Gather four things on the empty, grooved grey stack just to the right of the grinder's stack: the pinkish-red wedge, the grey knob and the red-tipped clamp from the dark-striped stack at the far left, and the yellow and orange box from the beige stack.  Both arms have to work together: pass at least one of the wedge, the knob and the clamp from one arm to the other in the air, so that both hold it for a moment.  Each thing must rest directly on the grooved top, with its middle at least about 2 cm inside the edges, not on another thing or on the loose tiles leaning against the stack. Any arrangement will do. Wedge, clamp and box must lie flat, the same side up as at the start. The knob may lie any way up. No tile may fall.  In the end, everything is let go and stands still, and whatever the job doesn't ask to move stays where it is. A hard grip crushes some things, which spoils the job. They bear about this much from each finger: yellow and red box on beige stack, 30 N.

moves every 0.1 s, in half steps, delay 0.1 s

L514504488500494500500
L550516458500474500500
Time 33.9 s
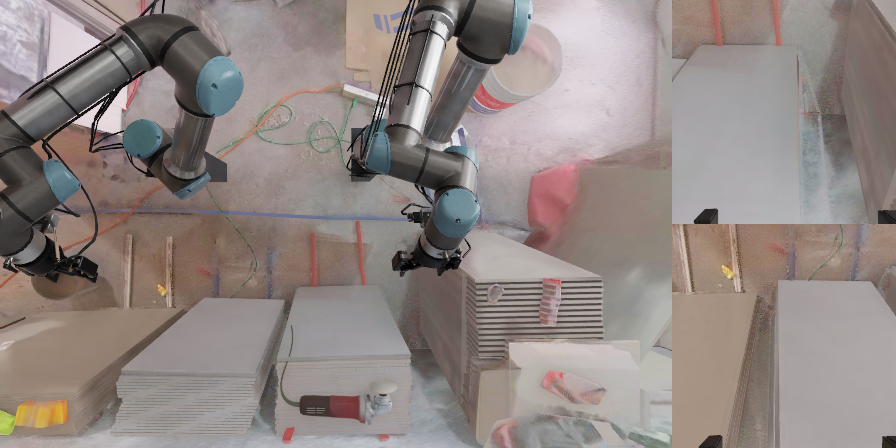C592 R353745211502588452600498500087 L558746216500588453600502502088

L609536419500448498500
L682562386500420496500
L754590373500398496500
L720580401500414496500
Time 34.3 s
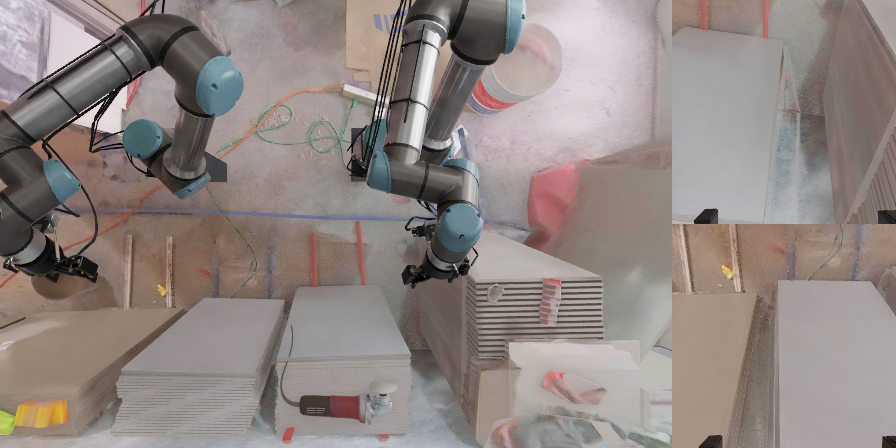C592 R353745211502588452600498500087 L576753203514588455595501531088

L758598417499408496500
L694574450498432498500
L722590465499426496500
L726594484499428496500
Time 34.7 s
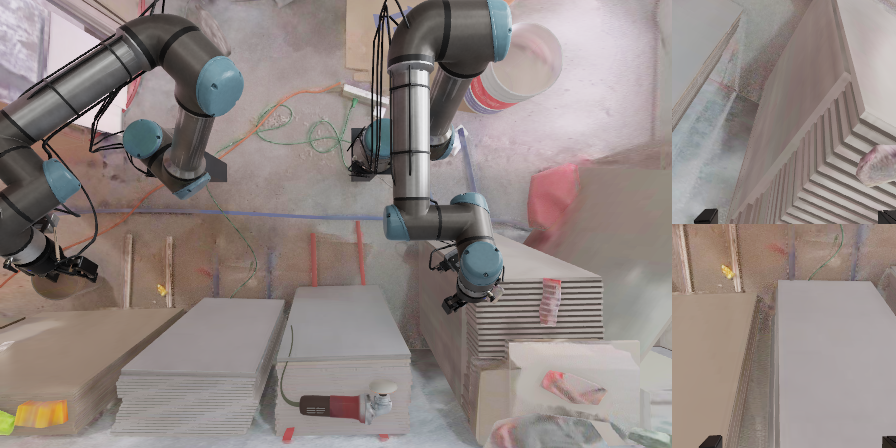C592 R353745211502588452600498500087 L600762196527588461582500557088

L702586495499436496500
L651564501498454498500
L596540504498472498500
L552520502500484500500
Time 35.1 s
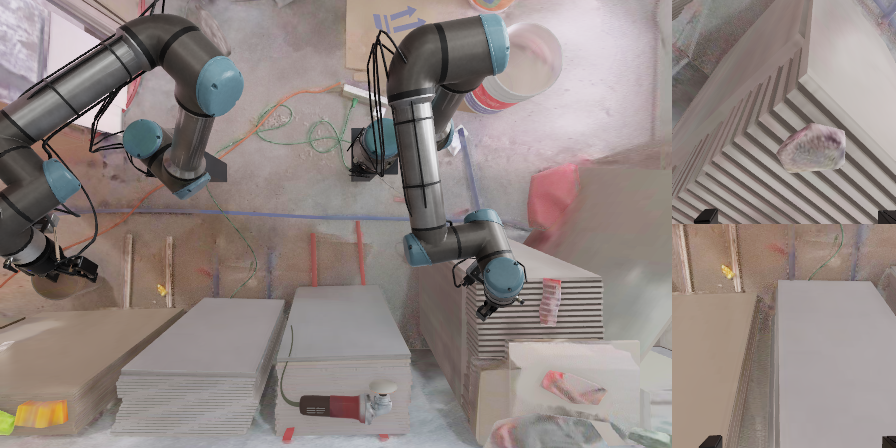C592 R353745211502588452600498500087 L622772195537588469566499575088

L526510501500492500500
L512504501
L506502501
hold
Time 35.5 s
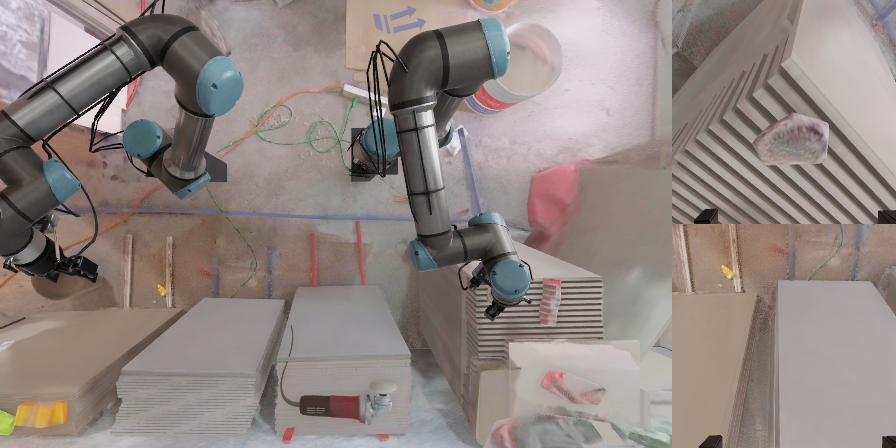C592 R353745211502588452600498500087 L625773195538588470563499577088

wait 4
R498498498
R491494493502506498500
R478486485504512497500
R463476475509520495500
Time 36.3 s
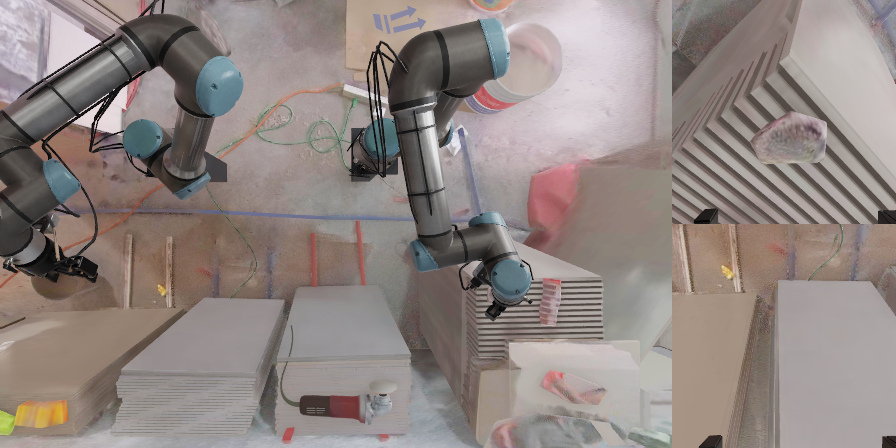C592 R352744211501588453600497498087 L625773195538587470563499577088

R448468461511526493500
R432462449515534492500
R418458433517542490500
R404456417519550490500
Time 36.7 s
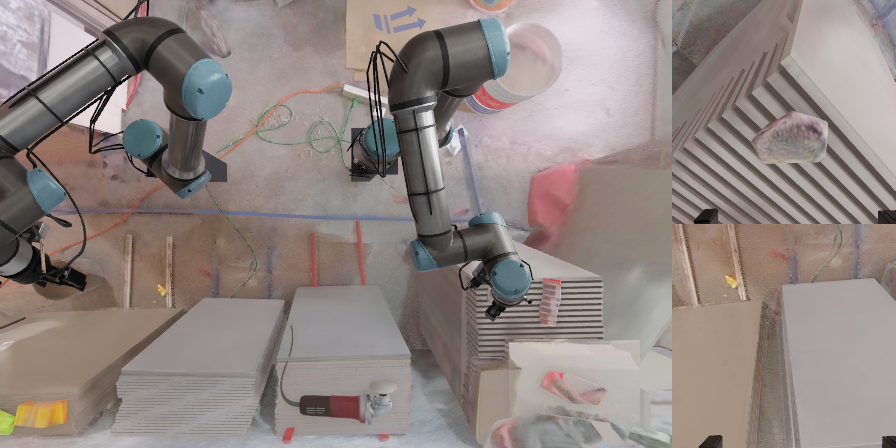C592 R344740205499591458599494485087 L625773195538587470563499577088

R392458400521558491500
R382462382521564493500
R376470366521568495500
R372482351521572497500
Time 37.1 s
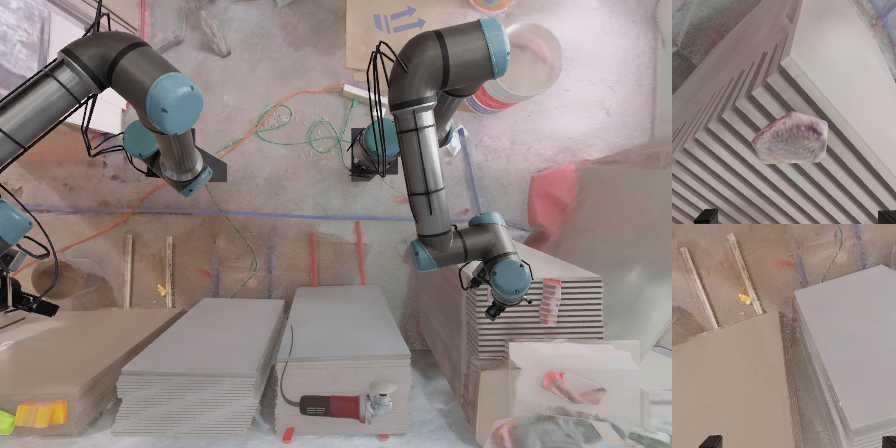C592 R330735192492594467591493460087 L625773195538587470563499577088

R372494335518576500500
R375510323518578504500
R380524312513580508500
R387540304511580509500
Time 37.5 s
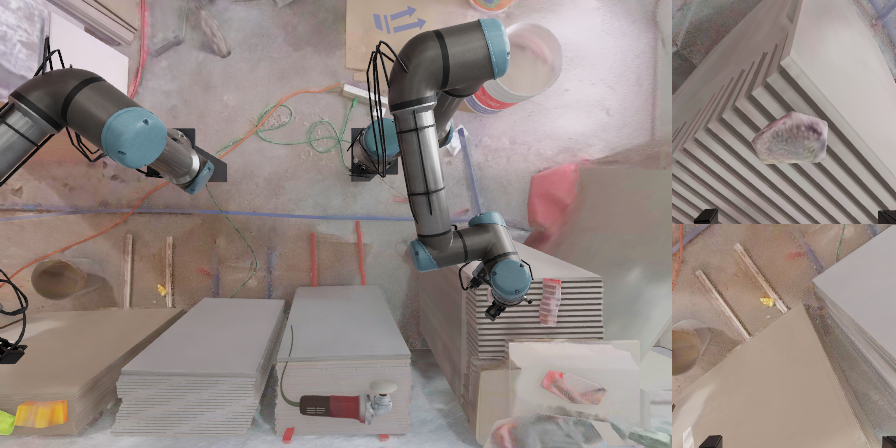C592 R317735174484596477576497436087 L625773195538587470563499577088

R398556300508580513500
R410570299504578517500
R422582303502576518500
R435592308498572520500
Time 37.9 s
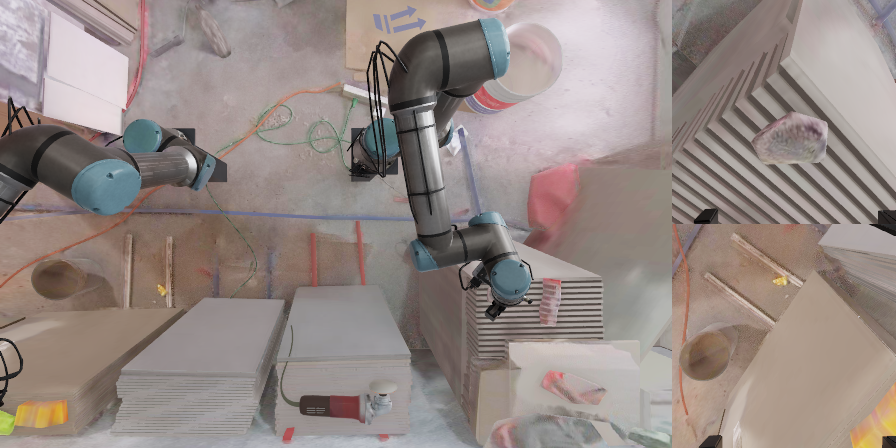C592 R305742151473596488551504414087 L625773195538587470563499577088

R448600318495568522500
R461604332493564523500
R473604347491558523500
R483600365491552521500
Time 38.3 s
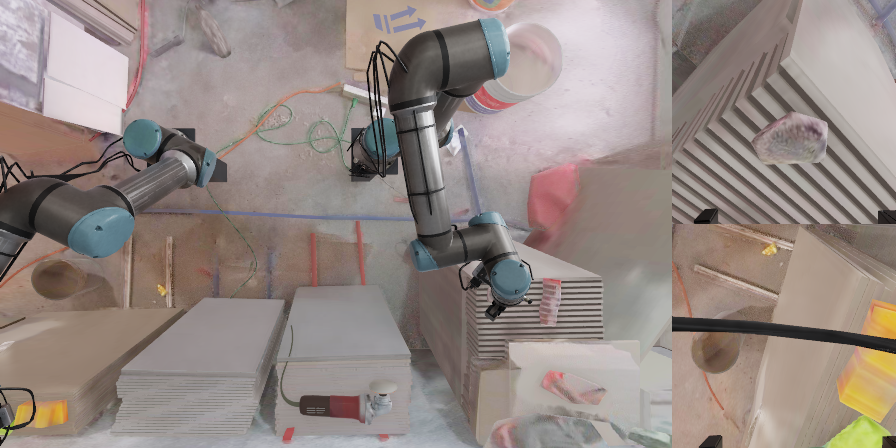C592 R298753129462592495525505403087 L625773195538587470563499577088

R491592382492544519500
R496582403492538517500
R500566423492530513500
R501550446495522511500
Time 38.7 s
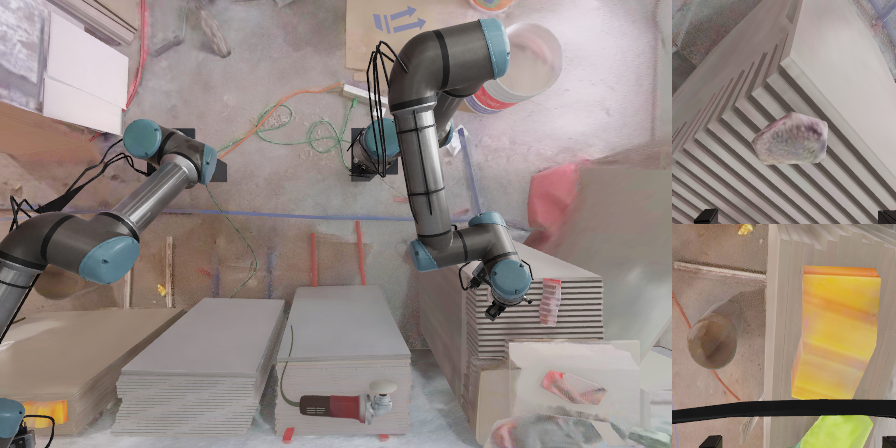C592 R297764116455589500507503400087 L625773195538587470563499577088

R500532466495514507500
R501518480498508504500
R501510490
R501504494
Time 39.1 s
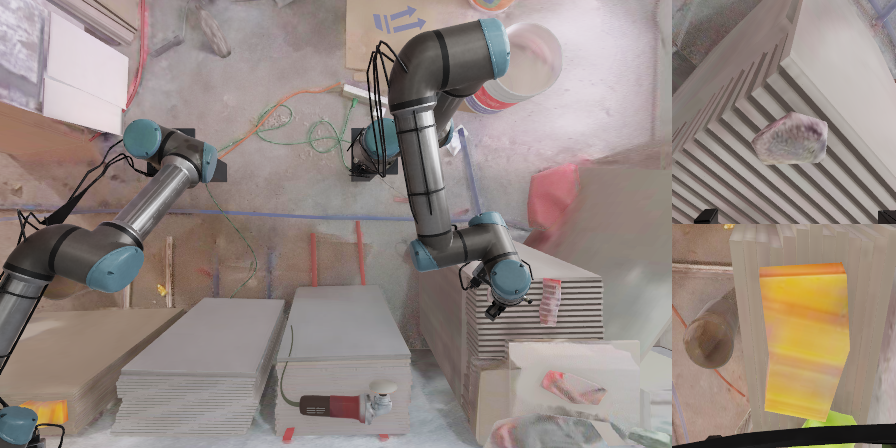C592 R297768112452588501501501400087 L625773195538588470563499577088

R500502496
R500502498
hold
hold
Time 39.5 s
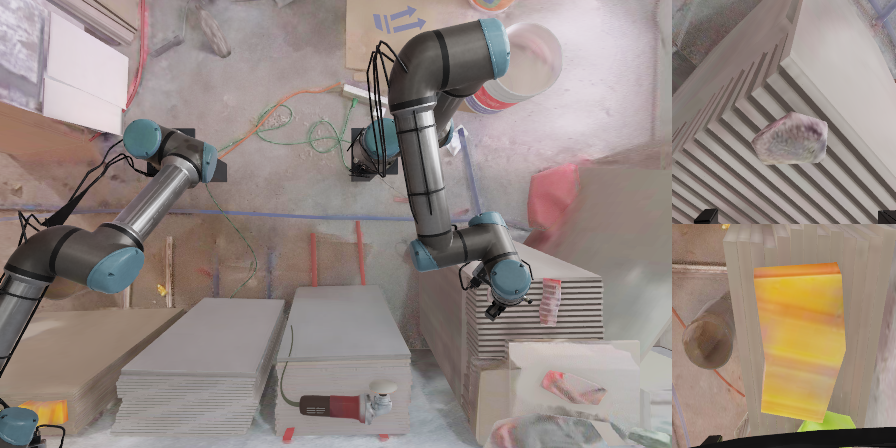C592 R297768111452588501500501400087 L625773195538588470563499577088

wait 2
R506510499 L498508500500500500493
R510522499 L498518500500500500493
R514532498500498500500 L498526502500502500493
R517538496 L496532501
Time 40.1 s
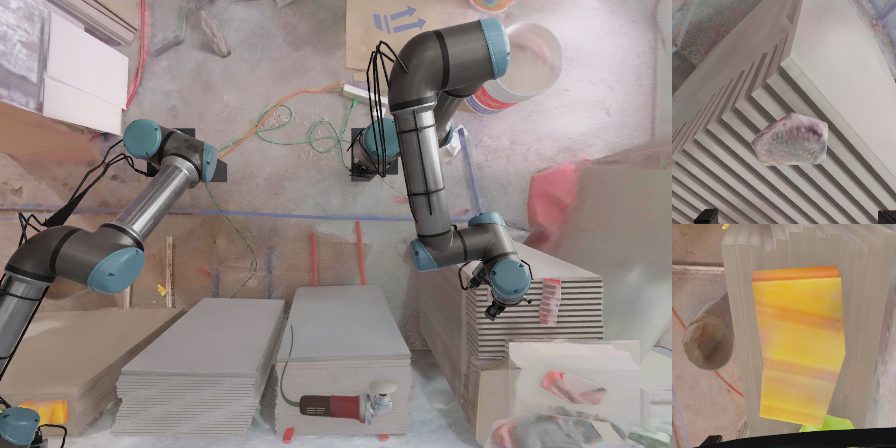C592 R298770111452588501500502400087 L625774195538587470563499577084

R519534496 L496534501
R516538498 L496536501
R514540498500498500500 L496538500
R512542500 L496540500
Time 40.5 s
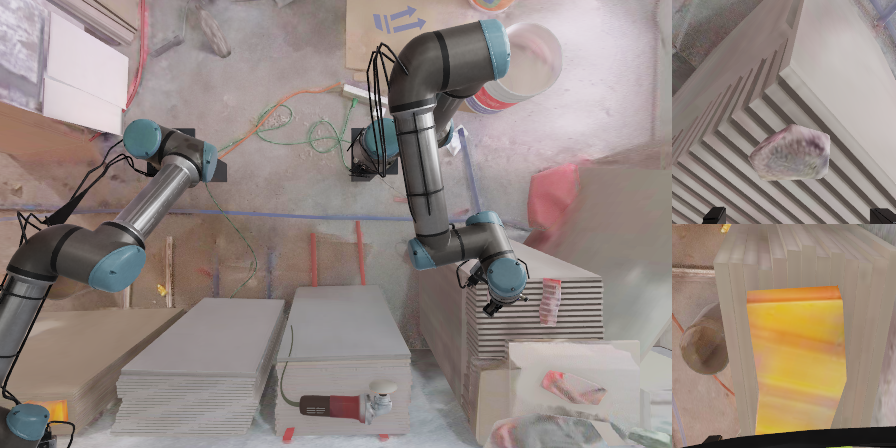C592 R300775110452588501501502400087 L625778196538587470564499577081

R512542500 L496542500
R510536499 L496536500
R506538499 L496538500
R504538500 L498540500
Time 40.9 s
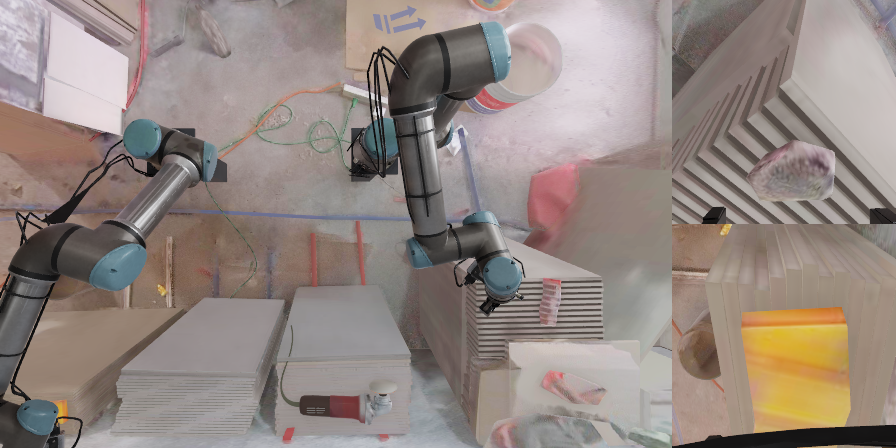C592 R301780110452588501502502400087 L624783196538587470564499577081

R502540500 L498544500
R502542500 L498548500
R502532500 L498538500
R500528500 L498534500
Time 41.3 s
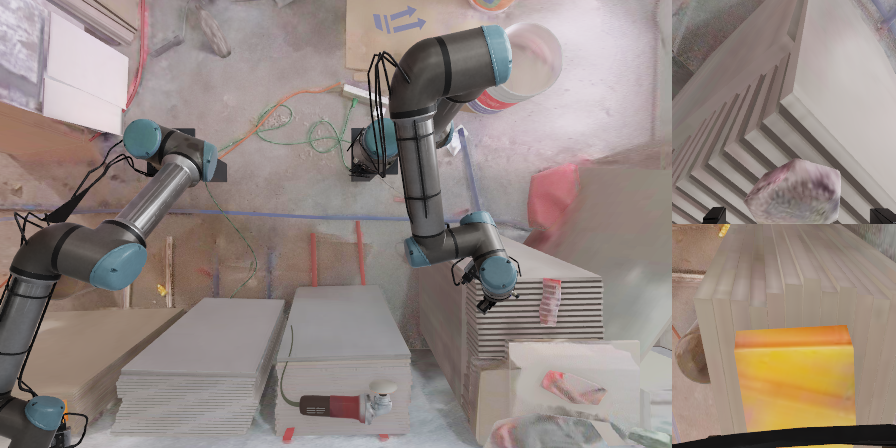C592 R301786110452588501502502400087 L624788196538587470564499577081

R500524502 L498530500
R500518502 L500524500
R500516502 L500522500
R500508502498498502475 L500514500500500498460
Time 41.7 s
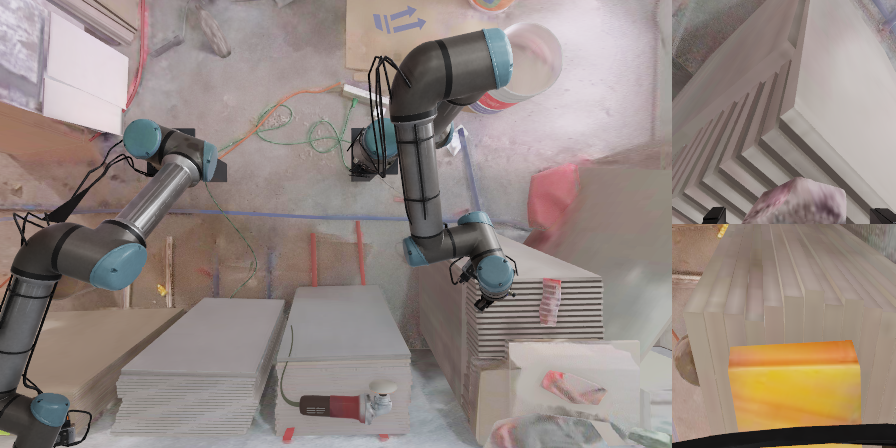C592 R301789110452588501502502400087 L624791196538587470564499577081

R500502502498498502475 L500510500500500498460
R500498502498498502475 L500504500500500498460
hold
R500496500500500500487 L498500500500500500460
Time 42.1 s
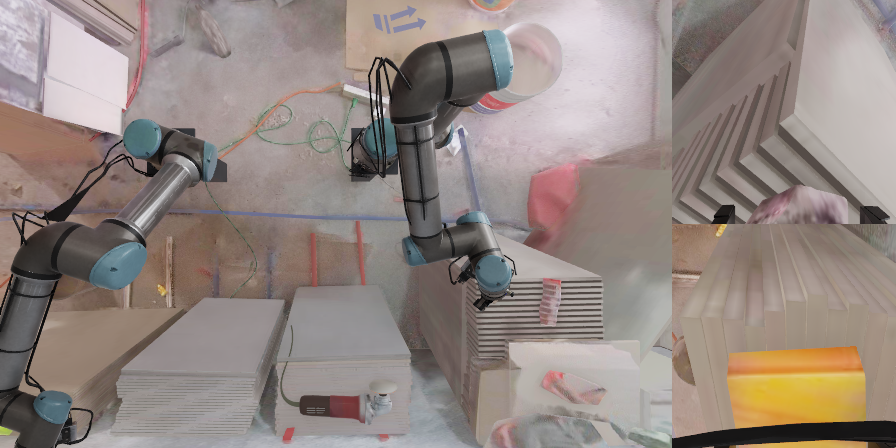C592 R301790110452588500503501400062 L624792196538587470564499577059

L498500500500500500460
L498500500500500500460
R500496500 L498500500500500500460
R500474500 L498476500
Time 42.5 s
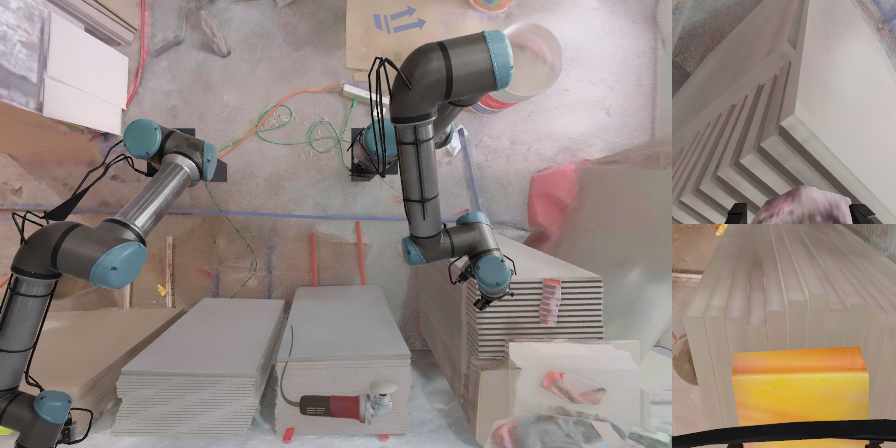C592 R301789110452588500503501400062 L624792196539587470564499577059

R500452500 L498452502
R507418511 L477416521
R511392522 L455384539
R520382535 L426374563
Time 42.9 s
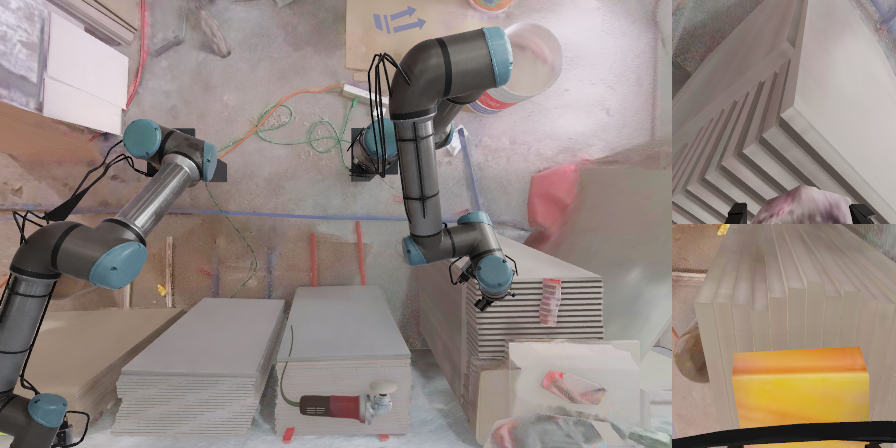C592 R302781111452588501502502400062 L622784198538587470564498577059

R527374546 L405372583
R523404539 L421402569
R525406543 L414406578
R527406546 L407406583
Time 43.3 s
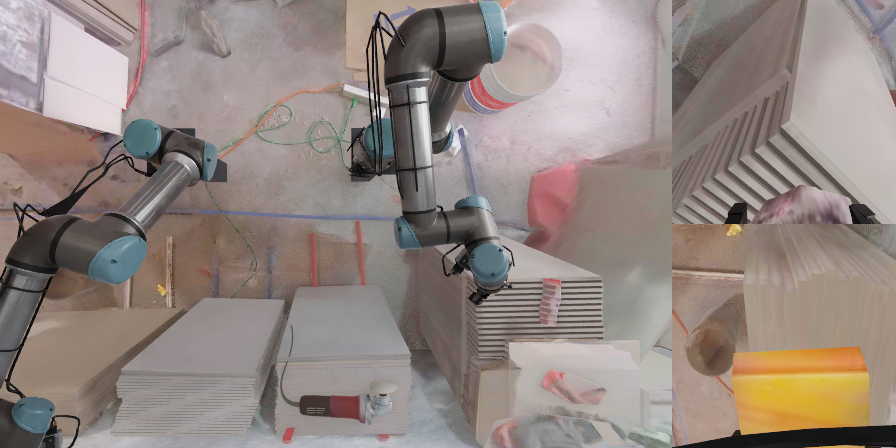C592 R305768116452588501502502400062 L611771206538587470564498577059

R525412543 L409412579
R523418541 L416418574
R516442530 L441442555
R512462520 L463462536
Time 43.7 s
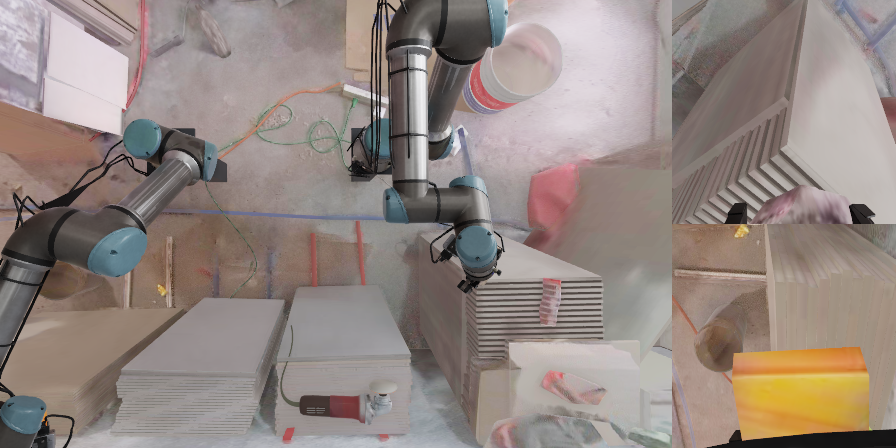C592 R307759121452588500502502400062 L601762215538587470564498577059

R507478511 L479478520
R503488504 L491488509
R502492502 L496492503
R502496500 L498494502
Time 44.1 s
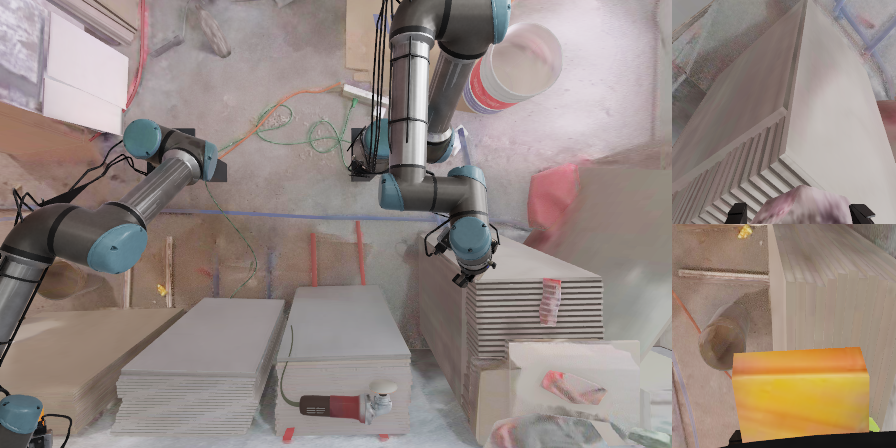C592 R308757122452588500502502400062 L599760217538587470564498577059

hold
hold
hold
hold
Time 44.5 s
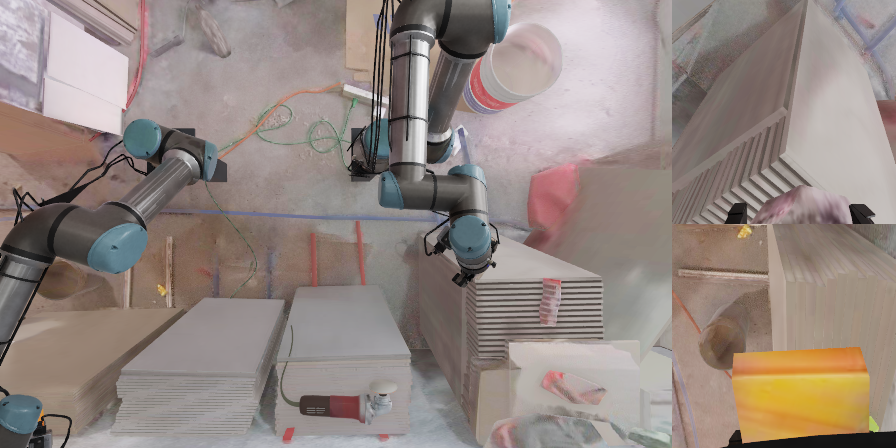C592 R308757122452588500502501400062 L599759217539587469564499577059

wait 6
R502504498500498500500
R509510493500492498500
R520522486501482494500
R533534478503470490500
R548548470504456486500
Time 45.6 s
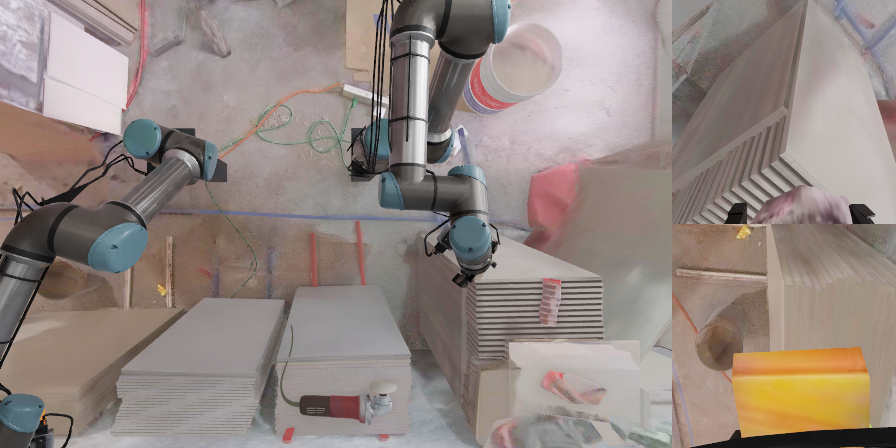C592 R309759121453588498507502400062 L599759217538587470564499577059

R563560462504444484500
R578572457502432482500
R590578455502422482500
R602584454500412484500
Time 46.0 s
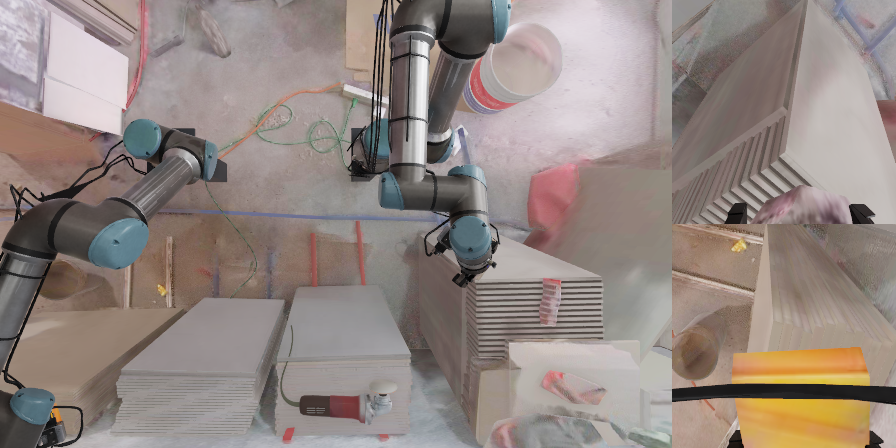C592 R317766116461591490530502405062 L599759217538587470564499577059

R610586455498406486500
R620586459495400489500
R625584465491396491500
R629578472489394495500
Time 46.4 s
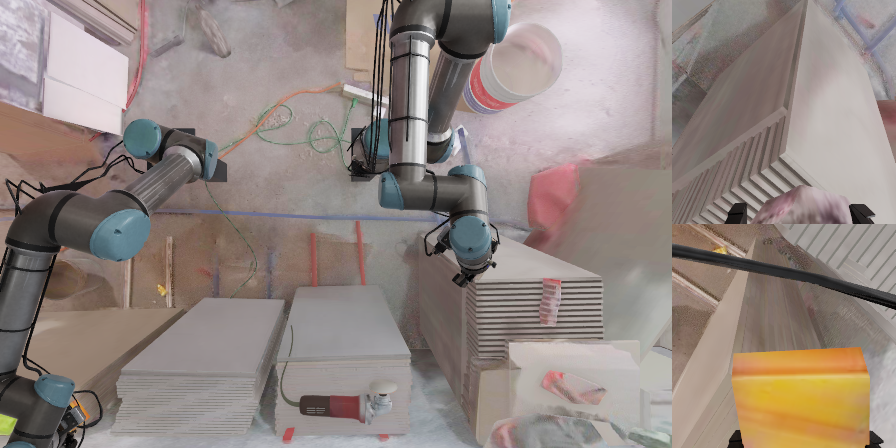C592 R330777111473593476565499424062 L599759217538587470564499577059

R631572480486394498500
R628566490484398502500
R623558497481404504500
R617550503479410505500
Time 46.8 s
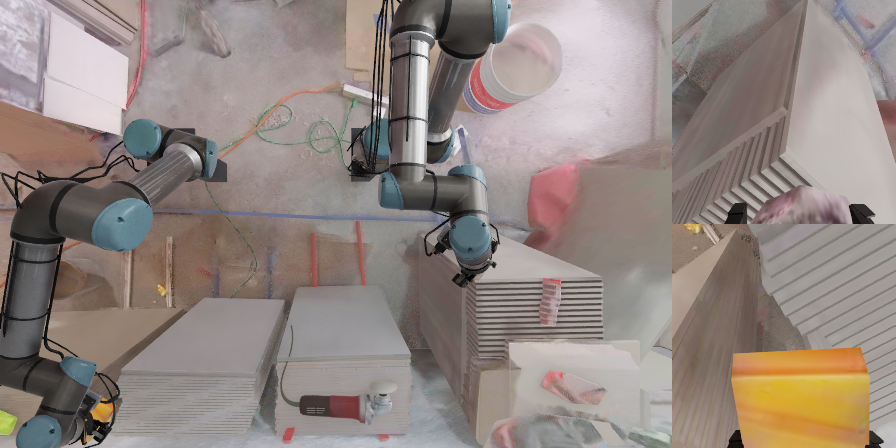C592 R345786109488592462591494458062 L599759217538587470564499577059

R606540507479420507500
R592532509481430508500
R575524511483444506500
R555516509487460504500
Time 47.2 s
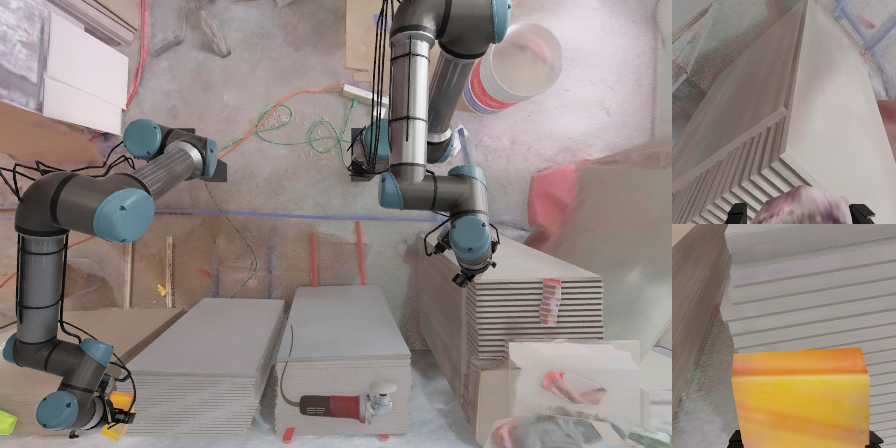C592 R358791109500588453599495490062 L599759217538587470564499577059

R535510506492474503500
R522504505496486501500
R512502501498492502500
R506500501
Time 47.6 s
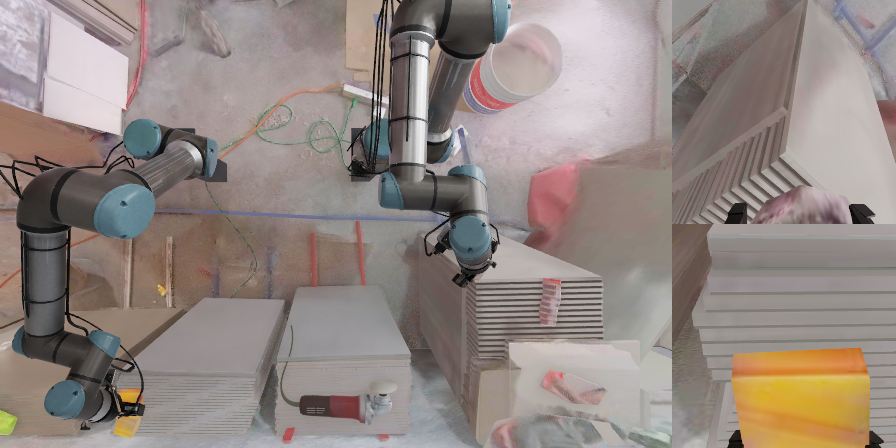C592 R362792110504586450600496500062 L599759217538587470564499577059

hold
hold
hold
hold
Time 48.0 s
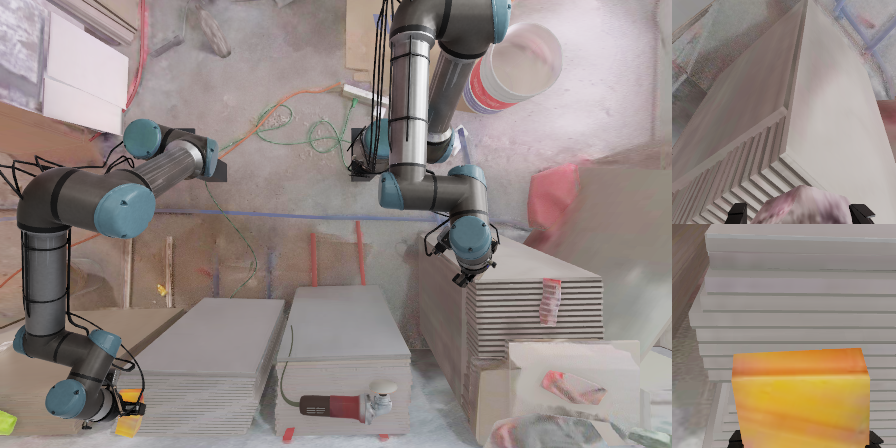C592 R362792110504586450600496501062 L599759217538587470564499577059

L495498491500502500490
L480490463500508502490
L455480422500518502490
L421470371502530502490
L382464318501542504490
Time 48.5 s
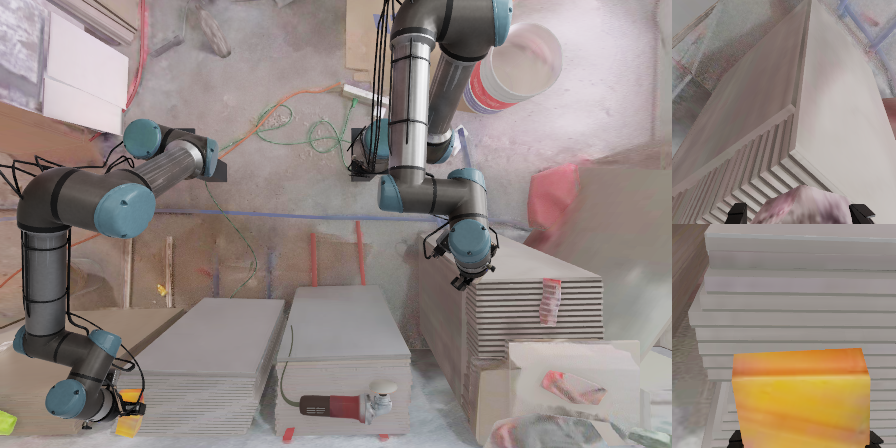C592 R362792110504586450600496501062 L596758211537587468567499574059

L337460270501552504490
L361470309501544504490
L322474282501552504490
L363484342502538502490
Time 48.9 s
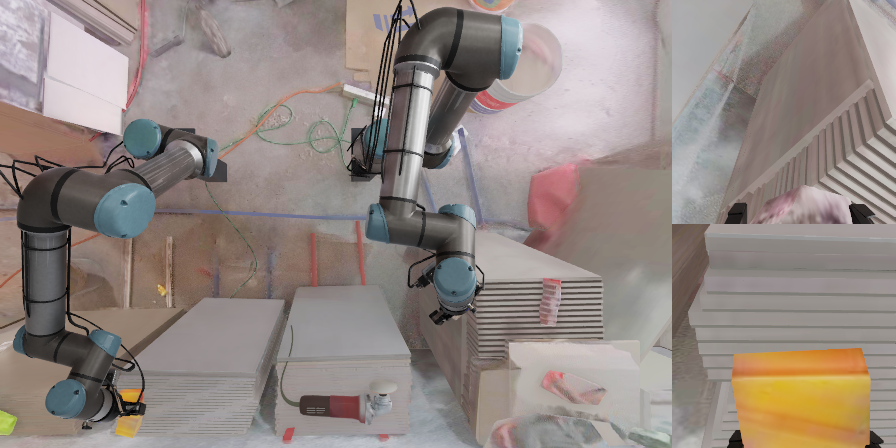C592 R362792110504586450600496501062 L580753187528588462580500560059

L311490305502548502490
L351496352502538502490
L286504312500550502490
L331506356500538502490
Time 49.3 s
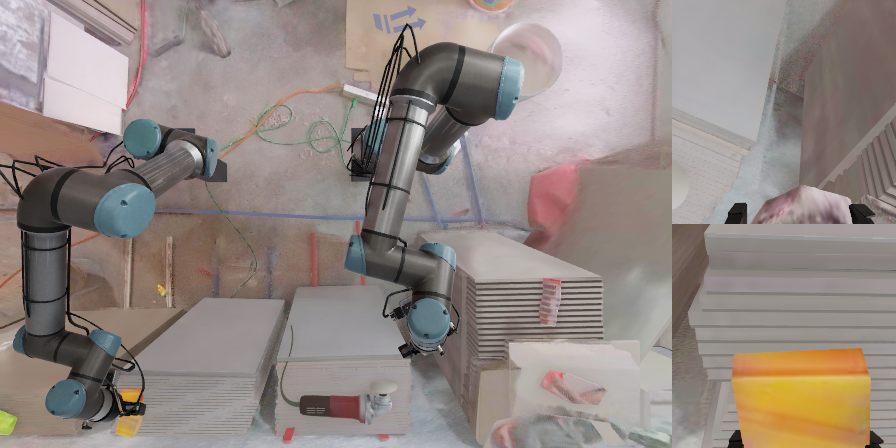C592 R362792110504586450600496501062 L560752166520588458590500545059

L260520321500552504490
L309518365500540502490
L236536336500554504490
L292532377500542502490
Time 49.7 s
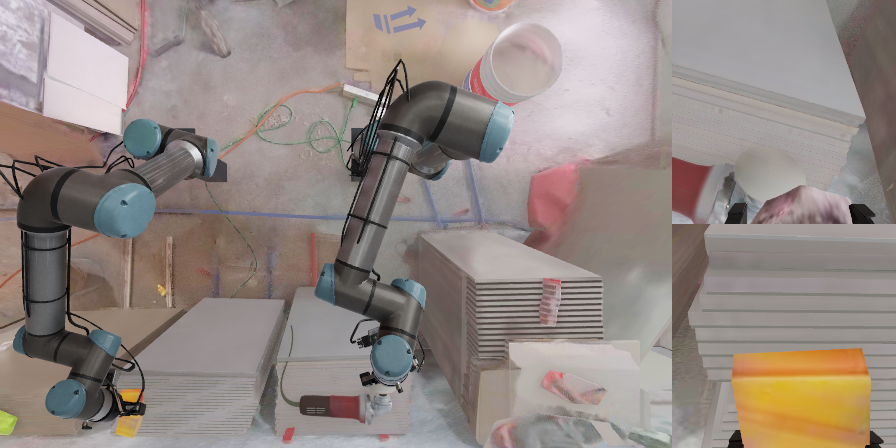C592 R362792110504586450600496501062 L535753147511589455596501527059

L219552358500554502490
L279544396500540502490
L208566385500552502490
L273556417500540502490
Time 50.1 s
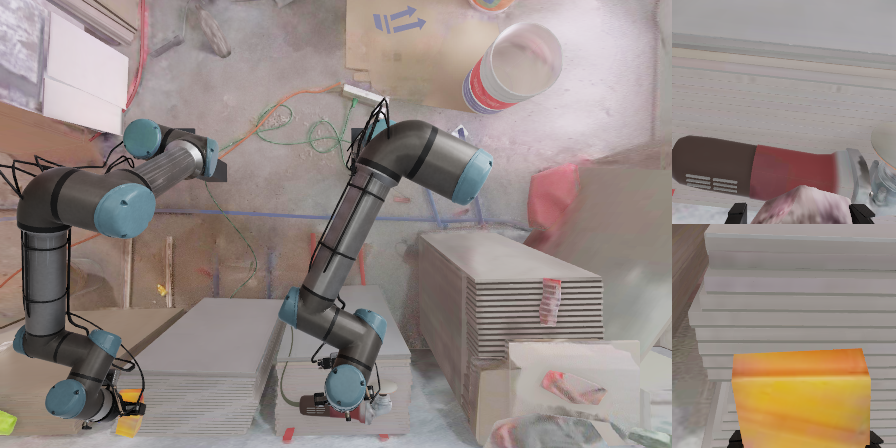C592 R362792110504586450600496501062 L502759130500588453600502505059

L209580413500552502490
L274564439500540502490
L217588440500550502490
L283570461500538502490
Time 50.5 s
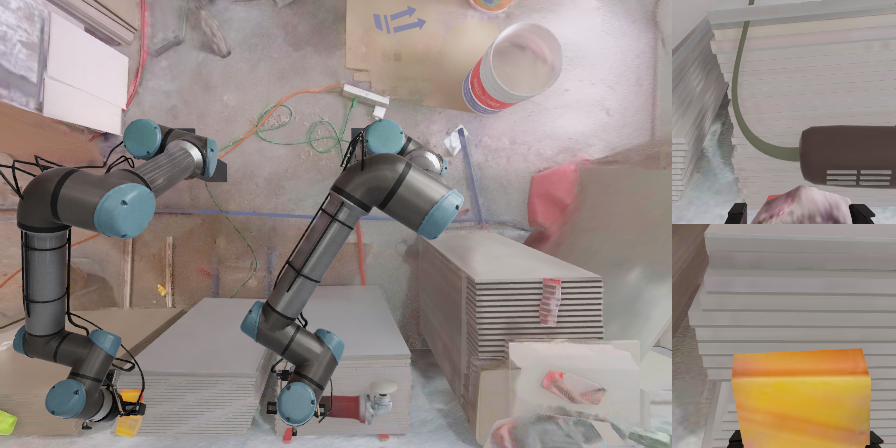C592 R362792110504586450600496501062 L471768121491588454599503486059

L234592467498544502490
L297572481498534502490
L259592490498540502490
L244604502498544502490
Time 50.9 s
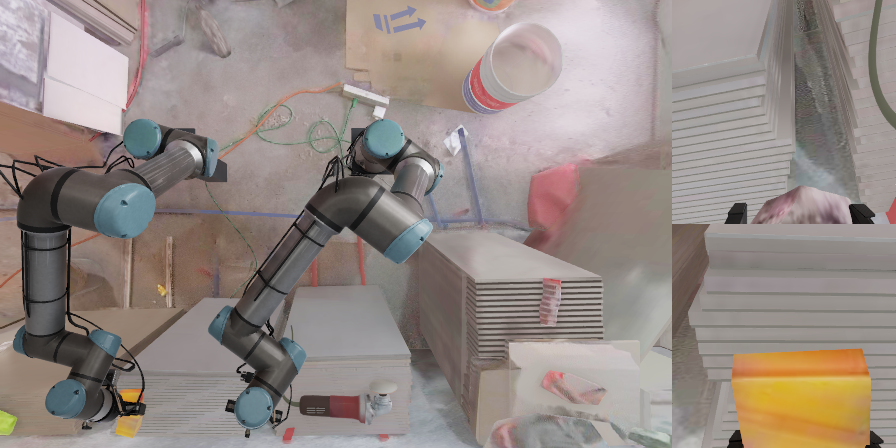C592 R362792110504586450600496501062 L447776117484588455596504472059

L294586506498536502490
L295588515498536502490
L320580520500530502490
L355566518500524502490
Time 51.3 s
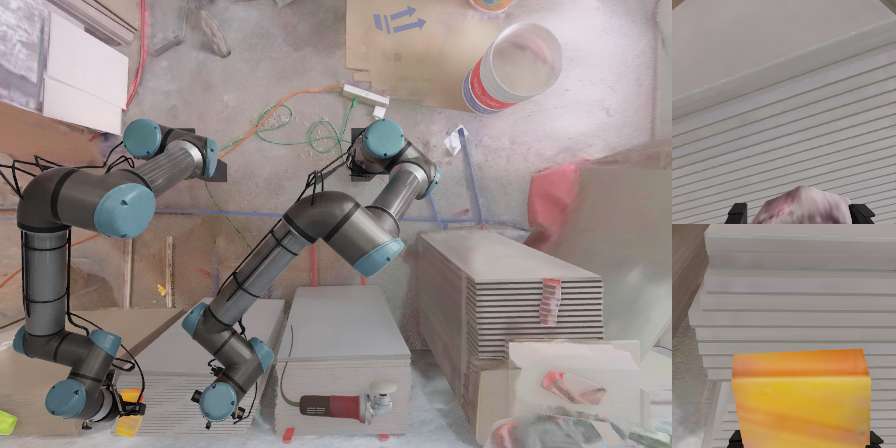C592 R362792110504586450600496501062 L418787118475587458590504456059

L397548515500518502490
L438530510500510500490
L467518506
L483510504
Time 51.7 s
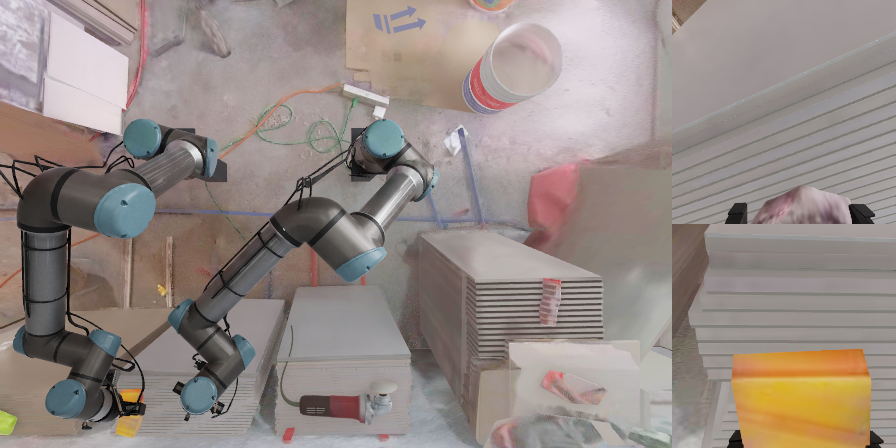C592 R362792110504586450600496501062 L409792120473587459587505452059

L492506501
L496506501
L498504500
hold
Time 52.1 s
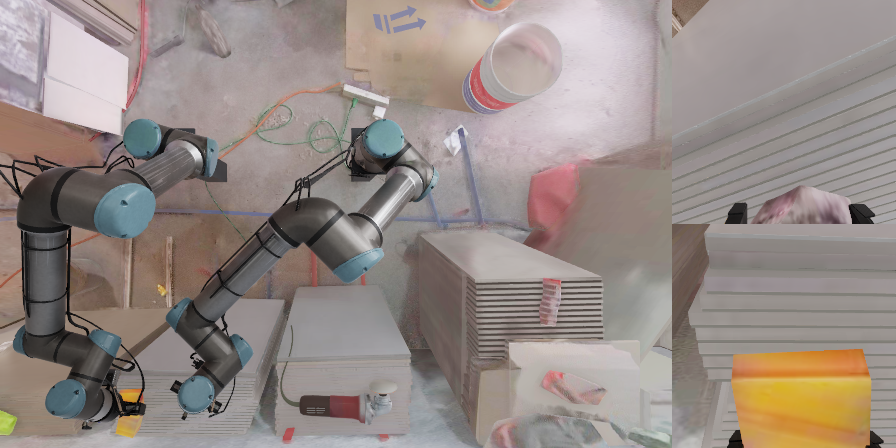C592 R362792110504586450600496501062 L408792120473587459587504451059

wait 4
R500502500 L502500500
R500504500 L502502500
R500506500 L502504500
R500508500 L502506500
R500510500 L502506500
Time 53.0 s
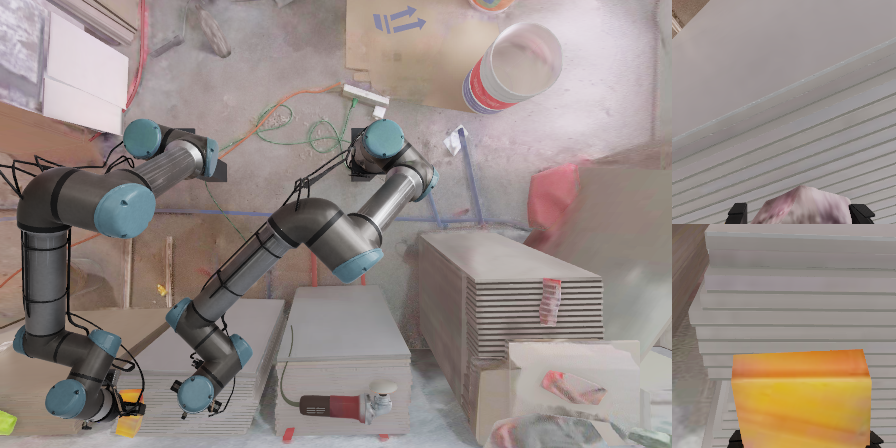C592 R362792110504586450600496501062 L408793120473587459587504451059

R500512502 L502508500
R500512502 L502508500
R500512502 L502508500
R500512500 L502508500
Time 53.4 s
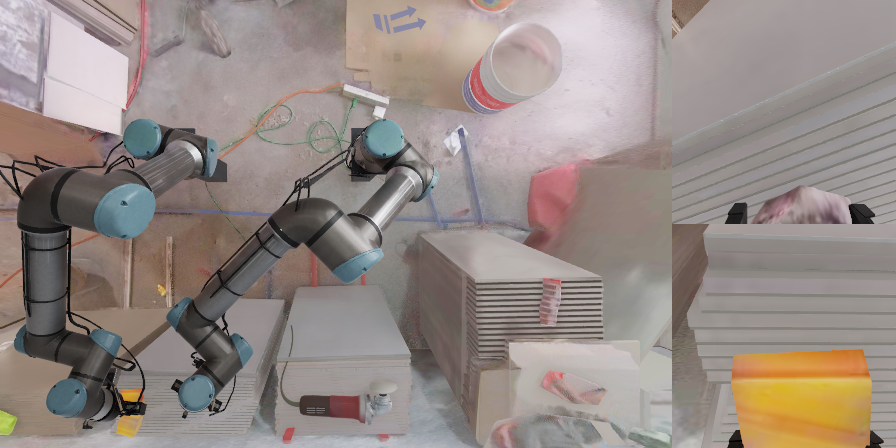C592 R362793110504586449600496501062 L408794120473587459587504451059

R500512500 L502508500
R500512500 L502508500
R500512500 L500508500
R500512500 L500508500
